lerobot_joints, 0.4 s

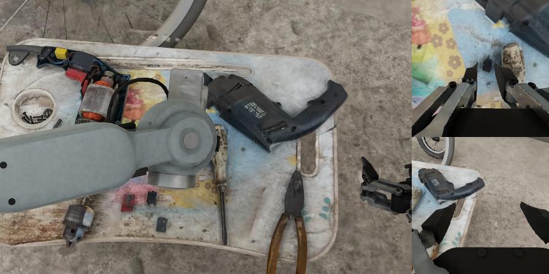R joints -81 38 16 138 60 -31 41, 410 -205 148, 79 13 -60, 15 -99 -1, 92. L joints -13 -52 72 -102 -129 16 -61, 481 88 23, 34 -5 -94, -13 -99 1, 24. Camera 117 71 960, 37 0 -93, -1 -100 0
{"right_j1.pos": -81.4, "right_j2.pos": 37.8, "right_j3.pos": 15.8, "right_j4.pos": 137.5, "right_j5.pos": 60.3, "right_j6.pos": -31.0, "right_j7.pos": 41.0, "right_grip.pos": 100, "left_j1.pos": -12.7, "left_j2.pos": -52.5, "left_j3.pos": 71.8, "left_j4.pos": -102.3, "left_j5.pos": -128.9, "left_j6.pos": 16.2, "left_j7.pos": -61.2, "left_grip.pos": 26}

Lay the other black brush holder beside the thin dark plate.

{"right_j1.pos": -81.4, "right_j2.pos": 37.8, "right_j3.pos": 15.8, "right_j4.pos": 137.5, "right_j5.pos": 60.3, "right_j6.pos": -31.0, "right_j7.pos": 41.0, "right_grip.pos": 100, "left_j1.pos": -11.9, "left_j2.pos": -53.0, "left_j3.pos": 72.2, "left_j4.pos": -100.9, "left_j5.pos": -128.0, "left_j6.pos": 16.0, "left_j7.pos": -60.1, "left_grip.pos": 27}
